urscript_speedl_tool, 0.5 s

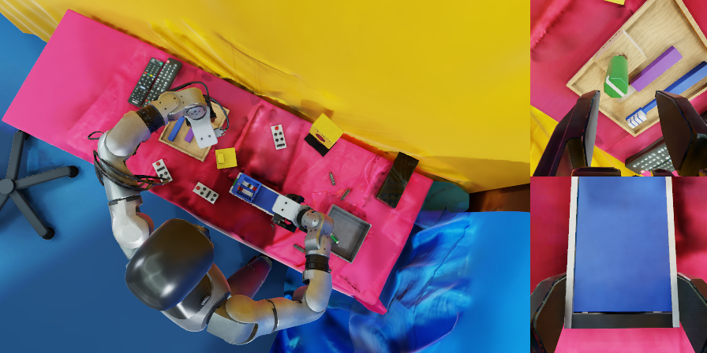R 48 1111 61, -54 79 29, 48 0 88, 66. L -169 1015 289, -2 100 -2, -95 -2 -32, 40. Camera 1131, 0 99 14, 100 0 0

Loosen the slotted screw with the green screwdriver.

speedl(in_tool([0.000, 0.000, 0.000, 0.00, 0.00, 0.00]), a=5) # right
rq_move(175) # right
speedl(in_tool([-0.011, -0.020, 0.017, -0.06, 0.12, 0.01]), a=5) # left
rq_move(129) # left
